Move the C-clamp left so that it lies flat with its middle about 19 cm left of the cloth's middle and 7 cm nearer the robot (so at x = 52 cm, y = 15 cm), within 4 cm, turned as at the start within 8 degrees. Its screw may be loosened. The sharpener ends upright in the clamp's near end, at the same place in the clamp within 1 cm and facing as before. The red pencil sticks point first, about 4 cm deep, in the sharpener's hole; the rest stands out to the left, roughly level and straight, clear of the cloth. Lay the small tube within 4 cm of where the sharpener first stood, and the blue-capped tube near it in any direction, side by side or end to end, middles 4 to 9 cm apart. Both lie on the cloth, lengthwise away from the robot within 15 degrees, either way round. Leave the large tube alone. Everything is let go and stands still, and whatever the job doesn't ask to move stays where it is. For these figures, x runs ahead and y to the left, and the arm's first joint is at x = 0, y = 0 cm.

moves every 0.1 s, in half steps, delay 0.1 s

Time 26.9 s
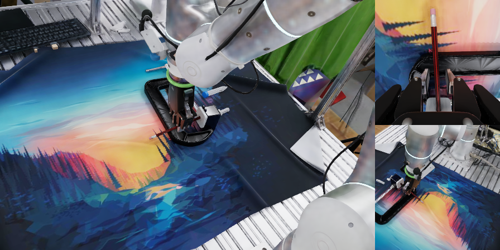C545 R537690435515599507543500410029e575516356

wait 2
R500502500
R498504501
R498504501500500500472
R500504500500500500472
R500502500500500500475
R500500500500500500493
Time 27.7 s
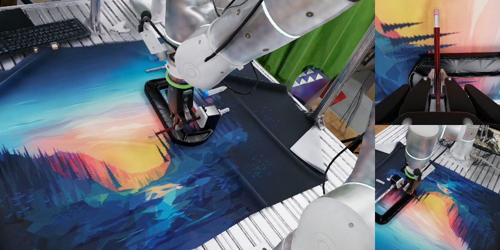C545 R537691436514599508543501410007e575516357

R502500499499500498494
R502500499499500498494
R500500500500500500494
hold
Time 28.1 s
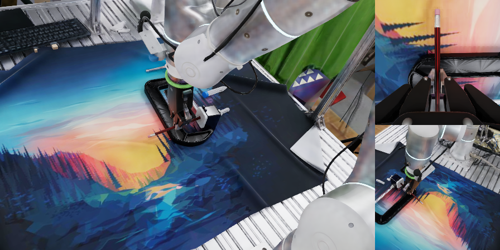C545 R537691436515599507543500410007e574516357

hold
R503500501500500500514
R501500502500500500514
R512500505501500497514
